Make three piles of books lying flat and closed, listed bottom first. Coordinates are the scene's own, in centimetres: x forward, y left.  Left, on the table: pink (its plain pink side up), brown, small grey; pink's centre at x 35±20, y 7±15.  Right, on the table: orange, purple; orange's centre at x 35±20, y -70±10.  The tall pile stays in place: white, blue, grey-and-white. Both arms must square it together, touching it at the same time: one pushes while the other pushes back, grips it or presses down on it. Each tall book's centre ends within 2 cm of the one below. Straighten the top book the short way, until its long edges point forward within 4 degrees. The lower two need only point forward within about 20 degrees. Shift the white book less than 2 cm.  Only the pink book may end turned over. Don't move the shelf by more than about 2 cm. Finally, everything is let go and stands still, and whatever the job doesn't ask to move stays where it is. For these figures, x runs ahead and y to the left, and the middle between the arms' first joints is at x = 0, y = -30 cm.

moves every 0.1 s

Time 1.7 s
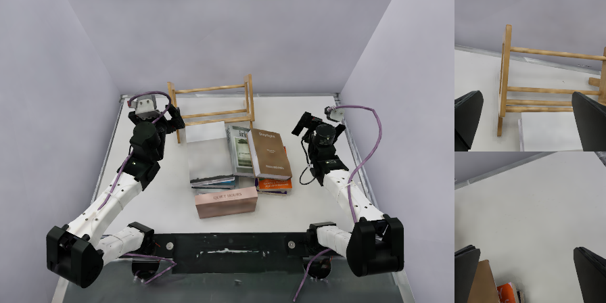C559 R585683386523523595594520472086 L452658383495499600598478505086

L503501497498503502486
L507501495496506504486
L517503487491515511490
L527501480488524517500
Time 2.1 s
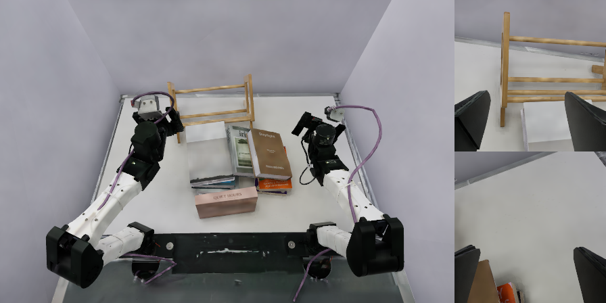C559 R585683386523523595594520472086 L454661382500507600599484501073

L537500469484534523500
L543503461480540526500
L547517448477545529500
L548532437475549530500
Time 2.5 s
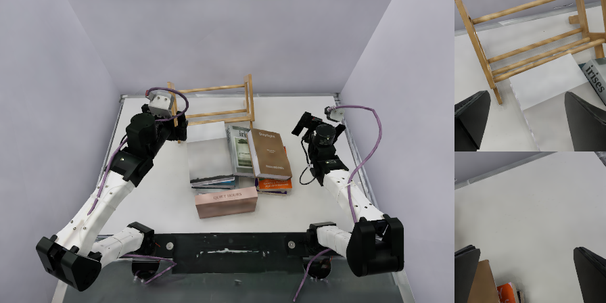C559 R585683386523523595594520472086 L465659373529525592595503469073

L546547425474551529500
L543553417474552528500
L541550413475552524500
L538545413476552521500
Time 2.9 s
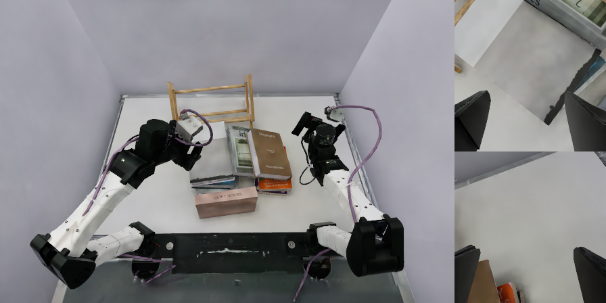C559 R585683386523523595594520472086 L477671354554553565572511431073

L533539421479547517500
L528536427480543514500
L522528439483536510500
L518520449486530507500
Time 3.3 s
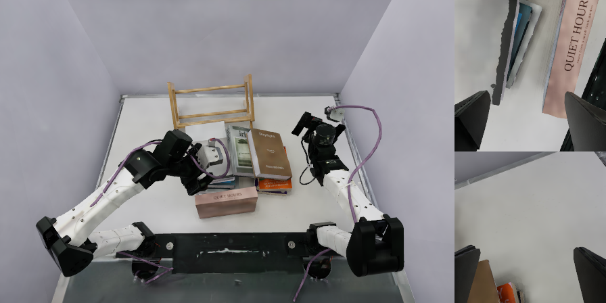C559 R585683386523523595594520472086 L487685332562575523532502405073

L513511463490522503500
L511504473493517501500
L507498483496511499500
L505497489497508498500
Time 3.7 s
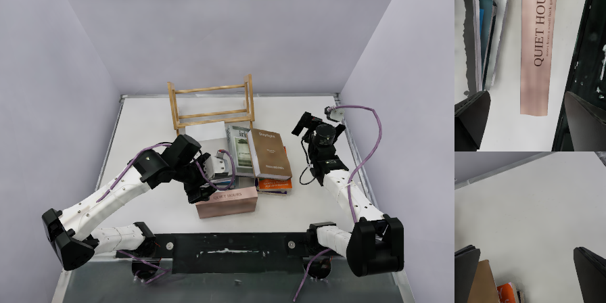C559 R585683386523523595594520472086 L490688325562578509519497402073

L504495492498506498500
L504495493498505498500
L504495494498504498500
L504495494498504498500
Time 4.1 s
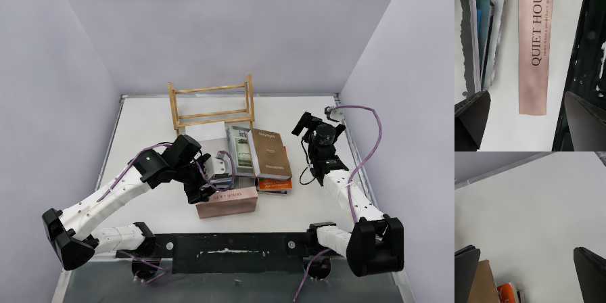C559 R585683386523523595594520472086 L490688325562578508518497402073

L504495494498504498500
L504495494498504498500
L504494494498504498500
L504494494498504497500
L504495495499503498500
L503497496499502498500
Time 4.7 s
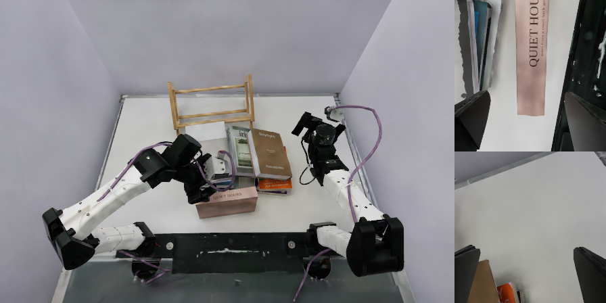C559 R585683386523523595594520472086 L490688324562578507516496401073

L502497496
L502497496
L502497496
L502497496
L502497496
L502497496
L502497497
L502497498
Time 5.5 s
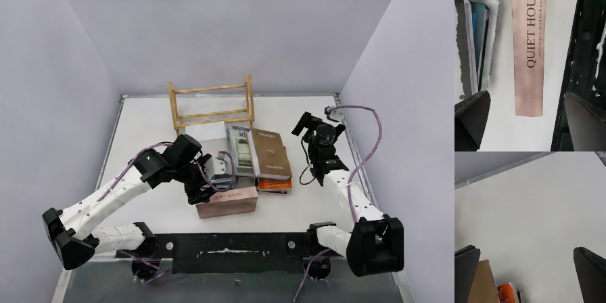C559 R585683386523523595594520472086 L491688324563578506515495401073

L501498498
L501498499
L501498499
L500498499
L500498499
L505510499
L510522499
L511533499
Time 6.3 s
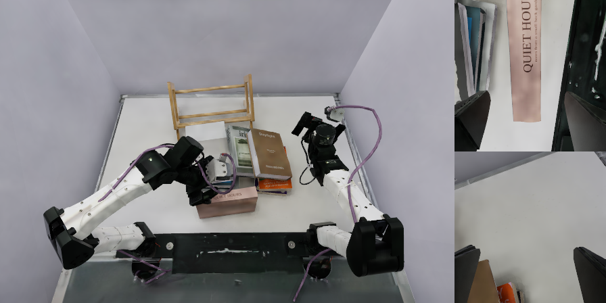C559 R585683386523523595594520472086 L492690323563577504513495401073

L508536501
L506531504
L506518507502498498500
L505515506502498498500
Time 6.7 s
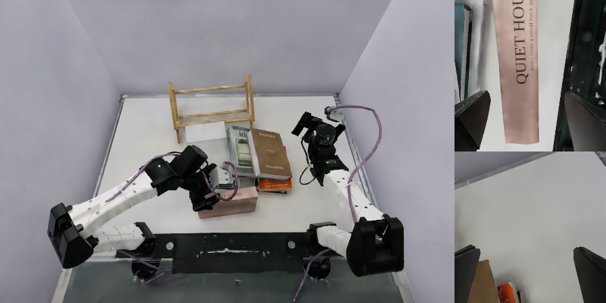C559 R585683386523523595594520472086 L493699322563578503512493401073

L504513506502498499500
L502517504
L500517502
L500516503
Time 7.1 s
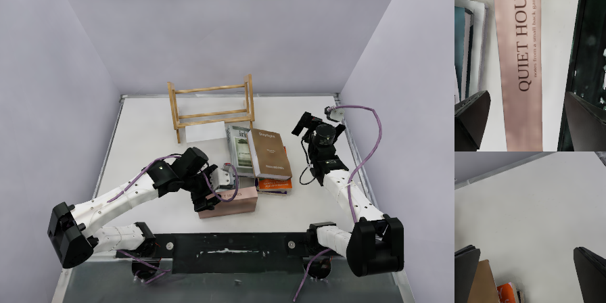C559 R585683386523523595594520472086 L494702322564577503512494401073

L500516503
L500516503
L500515503
L499513502
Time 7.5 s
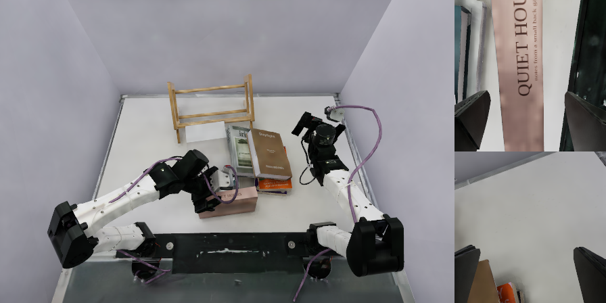C559 R585683386523523595594520472086 L494705322564577503511494401072

L499509503
L499508503
L499507502
L498508502
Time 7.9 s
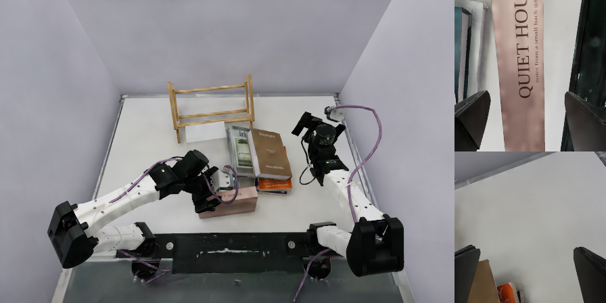C559 R585683386523523595594520472086 L494705322564576503511495401072

L498508502
L498508502500497501500
L498508502500497501500
L498508502500497501500
L497507502500497501500
L497507502
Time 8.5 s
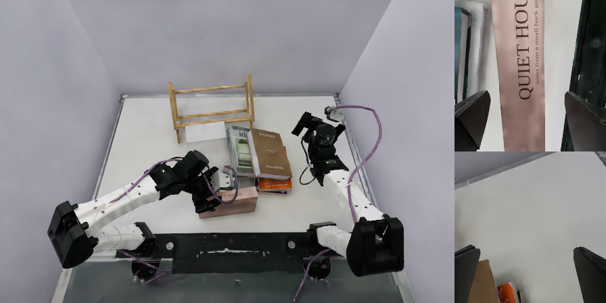C559 R585683386523523595594520472086 L494706322564576503512494401072

L497506501
L498504502
L498503502
L498503502
L498503502
L498503502
L498503502
L498503502
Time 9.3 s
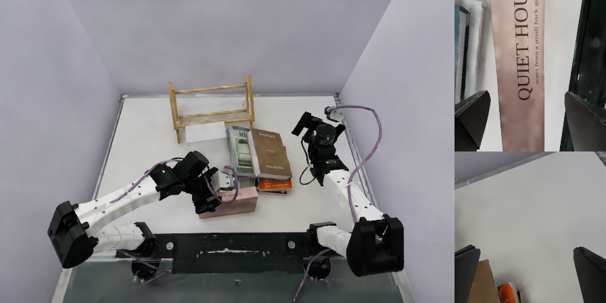C559 R585683386523523595594520472086 L494706322564577503512494401072

L498503502
L498502502
L499500502
hold
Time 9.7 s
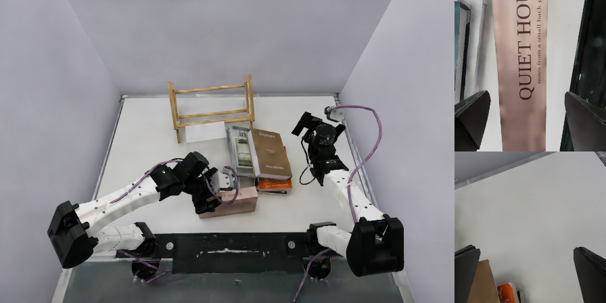C559 R585683386523523595594520472086 L494707322564577504514494401072

hold
hold
L500499501500500500460
L500499501500500500460
L500499501500500500460
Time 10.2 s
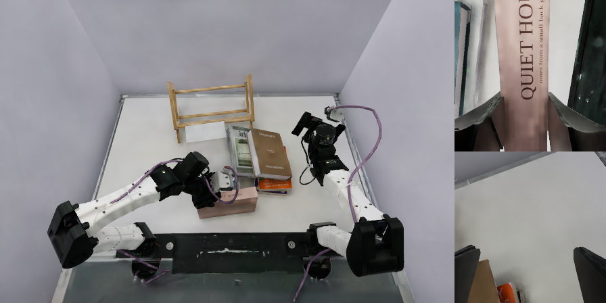C559 R585683386523523595594520472086 L494707322564577504514494401036

L500499501500500500464
L500499501500500500464
L500499501500500500464
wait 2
L500492499
L501485497
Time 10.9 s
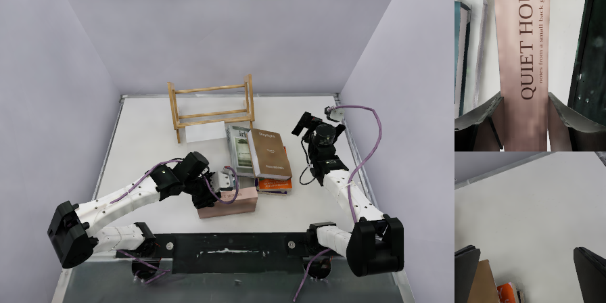C559 R585683386523523595594520472086 L494707322563577504514494401036

L499464494499498499490
L498445493499496498490
L491424497496487495490
L482415499492479492490
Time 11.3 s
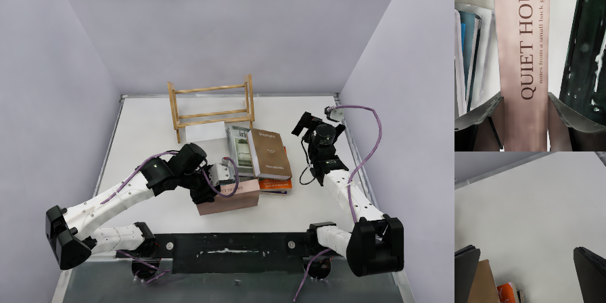C559 R585683386523523595594520472086 L494690322566574508519494402036

L466418505487469490490
L455425509482464488490
L441450517479460483490
L434471522478460477490
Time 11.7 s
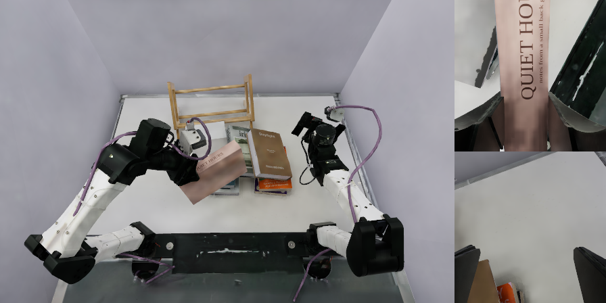C559 R585683386523523595594520472086 L479667332569566531555481419036

L431495526479462473490
L436507527482467470490
L443513528485472467490
L446511533489474466490
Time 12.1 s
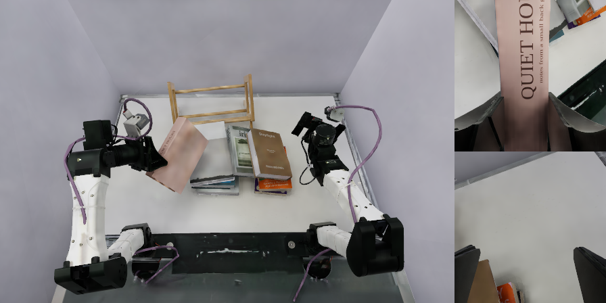C559 R585683386523523595594520472086 L451670343561557555579453460036

L446507537493474466490
L444506543496473466490
L441505547497470467490
L438502548498467468490
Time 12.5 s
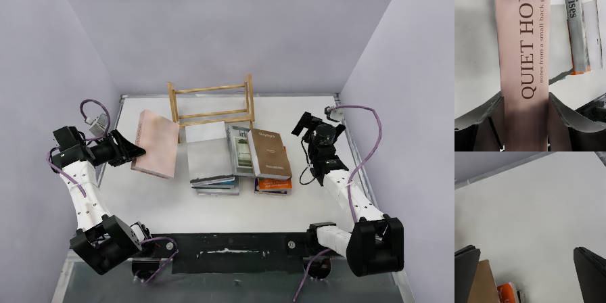C559 R585683386523523595594520472086 L432676354554548569572431492036

L441506554499468470490
L443513559499469472490
L458528565500477477490
L467538569501482483490
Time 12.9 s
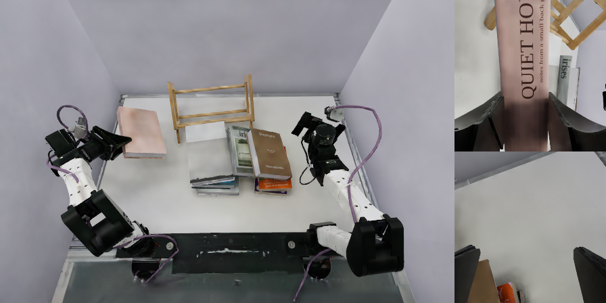C559 R585683386523523595594520472086 L415684369541540582550415517036

L480548571503488491490
L491552571504493497490
L496550564506495501490
L496548557508496503490
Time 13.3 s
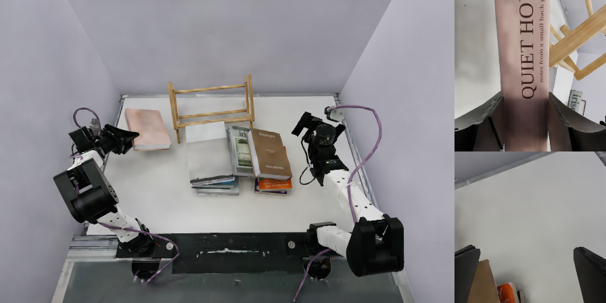C559 R585683386523523595594520472086 L413706390538541583539411526036

L494537539508496503490
L494528524508497504490
L495516513508498504490
L497510508507499504490
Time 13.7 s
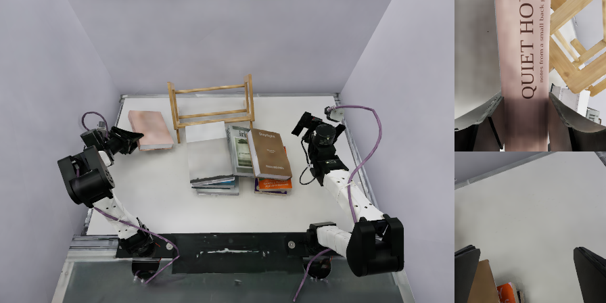C559 R585683386523523595594520472086 L411717397535539585539411524036

L498507506506500503490
L500507504504500502490
L501505503503500501490
L501503502
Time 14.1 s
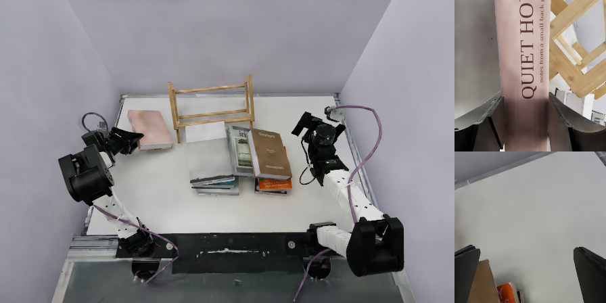C559 R585683386523523595594520472086 L411719397534537586541411522036

L502502501
L502502501
L502503500
L502503500
L502503501
L502503500
L502503500
L502503500
L502503500
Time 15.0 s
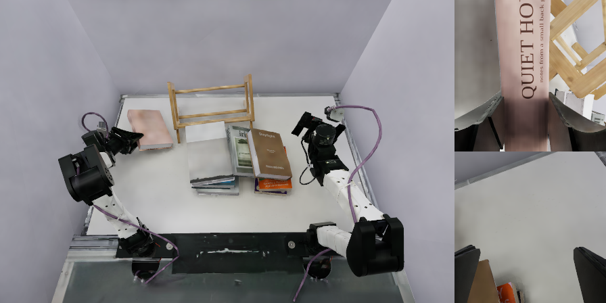C559 R585683386523523595594520472086 L411719398534537587541411522036

L502503500
L502503501
L502502501
hold
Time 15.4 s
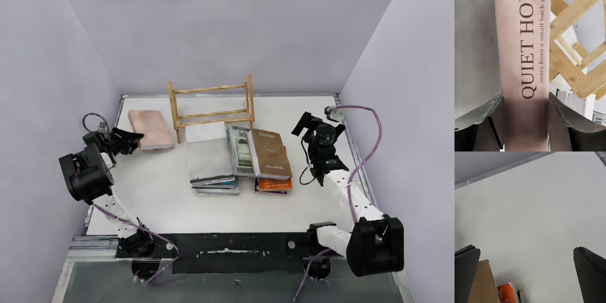C559 R585683386523523595594520472086 L411719398534536587541411521036

hold
hold
hold
hold
L499502499500500501528
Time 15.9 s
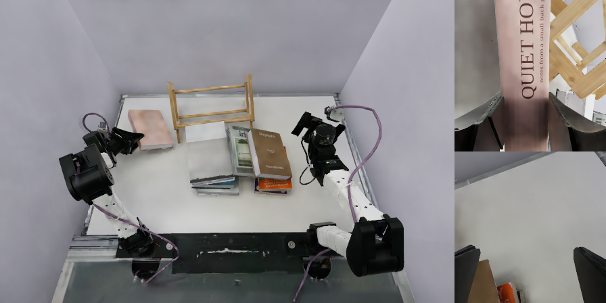C559 R585683386523523595594520472086 L411719398534536587541411521036

L498505497499500502528
L496512494498500505527
L494519490496500508500
L490527486494500512500
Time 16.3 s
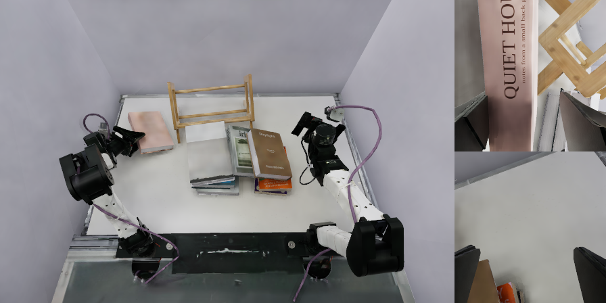C559 R585683386523523595594520472086 L411721397533537587544413521063

L487533482492500514500
L481529475491500515500
L475523469490500515500
L486497459496511527500
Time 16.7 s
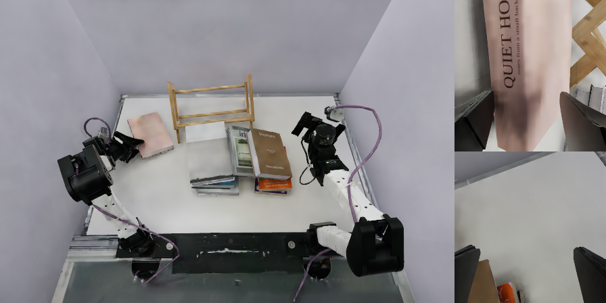C559 R585683386523523595594520472086 L407728391528547584555420526063

L502471453503523539500
L523442449511538552500
L534428448515547560500
L547436445514551561500
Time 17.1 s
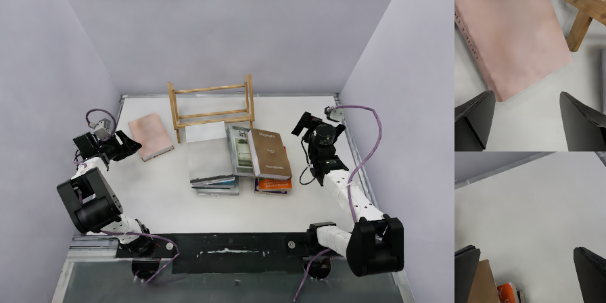C559 R585683386523523595594520472086 L412709380530549582589455494063

L553447442512551561500
L562463446512545554500
L570475449513540549500
L578488455514533541500
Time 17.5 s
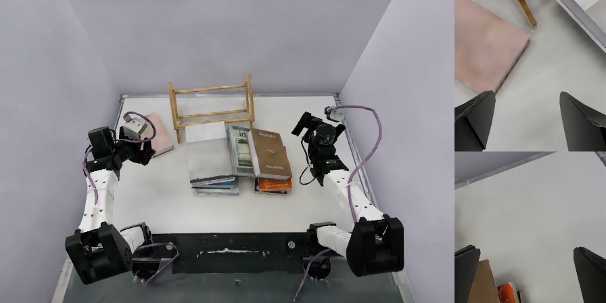C559 R585683386523523595594520472086 L435691367541550576584511447063

L578500458514527536500
L572505464514521532500
L567501471517517531500
L563496479520514531500
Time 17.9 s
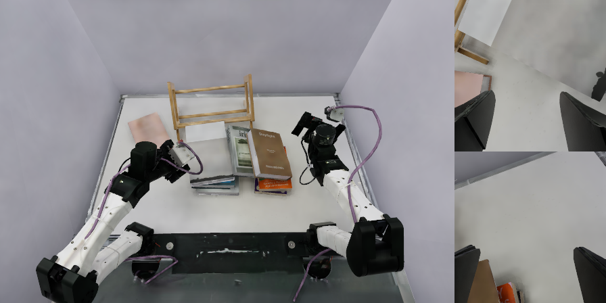C559 R585683386523523595594520472086 L468690353554551567552543426063

L562491484524513530500
L562487489527512529500
L564483493528512528500
L568475495531513525500
